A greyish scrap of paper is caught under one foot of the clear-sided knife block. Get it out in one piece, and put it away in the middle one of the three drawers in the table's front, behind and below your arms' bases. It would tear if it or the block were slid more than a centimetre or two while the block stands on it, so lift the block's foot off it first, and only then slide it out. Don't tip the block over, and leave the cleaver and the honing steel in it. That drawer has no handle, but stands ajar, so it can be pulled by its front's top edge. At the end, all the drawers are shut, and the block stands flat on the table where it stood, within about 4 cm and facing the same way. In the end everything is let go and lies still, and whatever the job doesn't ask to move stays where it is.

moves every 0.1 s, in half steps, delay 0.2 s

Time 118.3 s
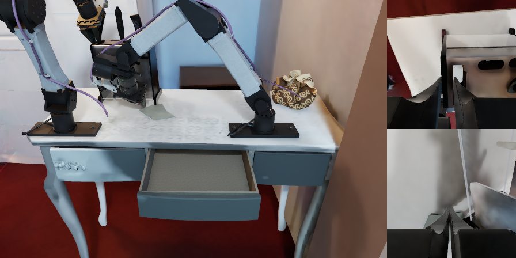C530 R456618495491580560526444579000 L417569518513591540599491488016

R528508449489502506500 L497508499
R530508449489502506500 L497508499
R530508449489502506500 L499508498
R530508449489502506500 L499508498
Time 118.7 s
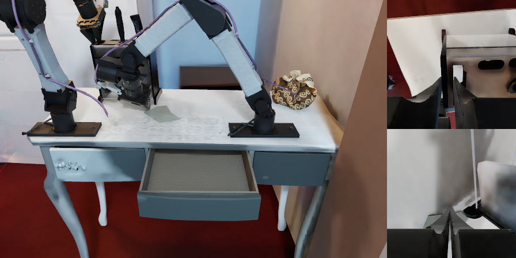C530 R460618491492580560526444578000 L417569518513591540599491488016

R528508449489502506500 L499508498
R530508449489502506500 L499508498
R530506449489502506500 L499508498
R530506449489502506500 L497508499
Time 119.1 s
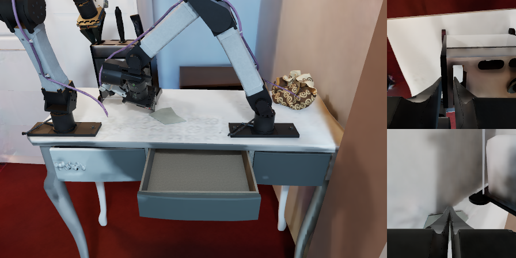C530 R464618487491579560525443578000 L417569518513591540599491488016

R528506449489504506500 L497508499
R528506449487504506500 L499508498
R531506451487504506500 L499508498
R532506450487502504500 L499508496
